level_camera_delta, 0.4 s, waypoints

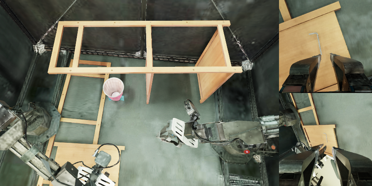R 85 664 98, -70 72 3, 68 67 -29, 23. L -144 827 -22, 14 95 27, 91 -2 -41, 17. Camera 890, 1 93 38, 100 -1 0

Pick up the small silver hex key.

R501484491485511502499 L489489489511483498499
